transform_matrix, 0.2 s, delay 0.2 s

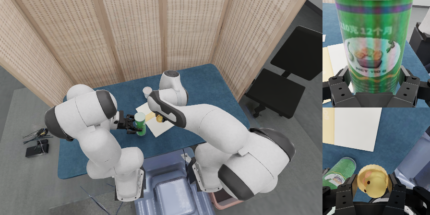R 260 21 258, -16 19 -97, -77 -64 0, 44. L 284 157 124, 1 -90 -43, -99 -5 9, 65. Camera -186 43 1126, 51 -3 -86, -9 -100 -2
right matrix: 0.621 -0.769 -0.155 0.260 -0.745 -0.640 0.188 0.021 -0.244 -0.001 -0.970 0.258; gripper: 0.044
left matrix: 0.101 -0.995 0.012 0.284 -0.425 -0.054 -0.904 0.157 0.900 0.086 -0.428 0.124; gripper: 0.065

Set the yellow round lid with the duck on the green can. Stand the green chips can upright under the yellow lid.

right matrix: 0.615 -0.774 -0.154 0.259 -0.750 -0.634 0.189 0.026 -0.244 -0.001 -0.970 0.265; gripper: 0.004
left matrix: 0.039 -0.999 -0.003 0.268 -0.382 -0.012 -0.924 0.152 0.924 0.037 -0.382 0.126; gripper: 0.025
